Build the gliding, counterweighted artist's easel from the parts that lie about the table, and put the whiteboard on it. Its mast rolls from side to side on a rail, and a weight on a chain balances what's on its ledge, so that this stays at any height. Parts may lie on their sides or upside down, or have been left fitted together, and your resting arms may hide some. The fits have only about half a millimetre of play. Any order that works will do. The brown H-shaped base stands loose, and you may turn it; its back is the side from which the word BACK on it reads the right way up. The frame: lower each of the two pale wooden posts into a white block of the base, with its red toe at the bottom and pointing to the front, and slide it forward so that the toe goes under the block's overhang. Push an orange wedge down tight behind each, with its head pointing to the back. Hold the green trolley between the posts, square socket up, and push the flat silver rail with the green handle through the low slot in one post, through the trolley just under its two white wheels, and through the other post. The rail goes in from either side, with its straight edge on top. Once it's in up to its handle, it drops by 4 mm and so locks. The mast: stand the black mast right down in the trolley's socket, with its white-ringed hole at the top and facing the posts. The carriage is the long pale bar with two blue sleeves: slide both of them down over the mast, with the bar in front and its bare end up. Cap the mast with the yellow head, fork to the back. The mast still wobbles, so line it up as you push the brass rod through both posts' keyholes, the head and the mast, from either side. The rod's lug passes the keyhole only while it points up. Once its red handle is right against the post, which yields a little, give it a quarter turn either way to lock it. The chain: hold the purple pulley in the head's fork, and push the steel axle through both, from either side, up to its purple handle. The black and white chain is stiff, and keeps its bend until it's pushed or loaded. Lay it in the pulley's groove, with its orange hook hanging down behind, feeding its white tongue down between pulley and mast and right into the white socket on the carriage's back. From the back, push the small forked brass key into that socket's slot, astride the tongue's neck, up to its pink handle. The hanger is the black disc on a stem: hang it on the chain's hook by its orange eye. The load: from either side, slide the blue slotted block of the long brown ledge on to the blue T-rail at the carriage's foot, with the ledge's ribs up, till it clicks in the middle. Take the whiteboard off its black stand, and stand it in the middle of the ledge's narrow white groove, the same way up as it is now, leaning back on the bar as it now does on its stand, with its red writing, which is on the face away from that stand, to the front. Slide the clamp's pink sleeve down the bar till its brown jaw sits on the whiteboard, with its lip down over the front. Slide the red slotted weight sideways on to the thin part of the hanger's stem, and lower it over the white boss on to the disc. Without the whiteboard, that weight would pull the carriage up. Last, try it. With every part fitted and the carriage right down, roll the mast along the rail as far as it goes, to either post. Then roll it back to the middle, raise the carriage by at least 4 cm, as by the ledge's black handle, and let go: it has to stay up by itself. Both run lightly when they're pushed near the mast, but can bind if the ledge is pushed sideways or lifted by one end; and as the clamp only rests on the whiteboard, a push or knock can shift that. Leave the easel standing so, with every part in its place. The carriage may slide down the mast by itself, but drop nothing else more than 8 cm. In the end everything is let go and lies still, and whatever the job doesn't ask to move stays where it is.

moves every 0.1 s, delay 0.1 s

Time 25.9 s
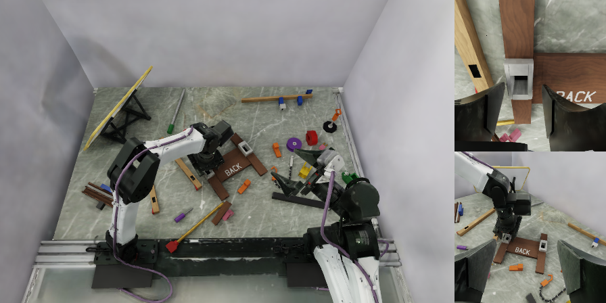C559 R537658339429495570570488570087 L483736374491596527585493553053

L496506500
L496506500
L496506500
L496506500
L496506500
L496506500
L497503500
hold
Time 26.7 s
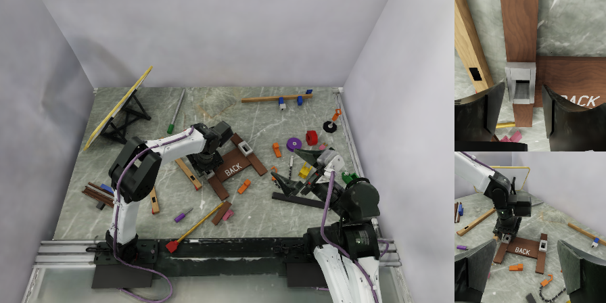C559 R537658339429495570570488570087 L482737374490596525585495553053

hold
hold
L499500500500501501460
L499499500500501501460
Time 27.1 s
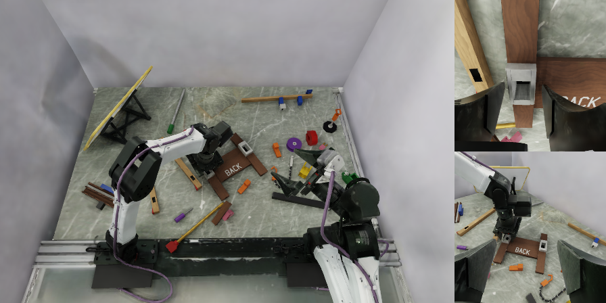C559 R537658339429495570570488570087 L482737374490596525585495553043

L500499500500501500460
L500499500500500500467
L500499500500500500467
L500499500500500500466
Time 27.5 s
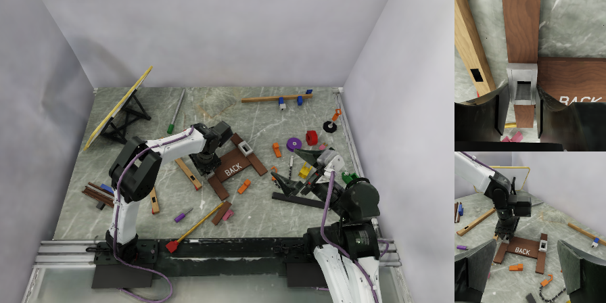C559 R537658339429495570570488570087 L482737374490596525585495553034

L499499506
L498498512
L497498517500501500490
L496498520
L495498522
L495498522
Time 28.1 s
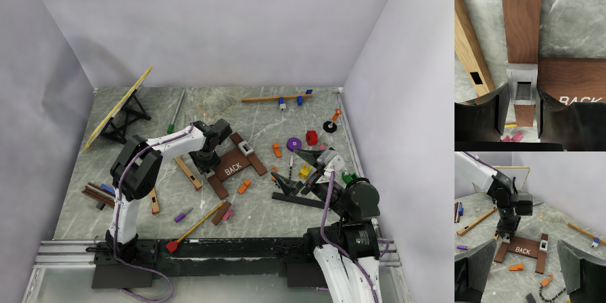C559 R537658339429495570570488570087 L482738376491597523586496551034

L496498520503499501490
L495498521504499501490
L495498522504498501490
L495497524504498501490
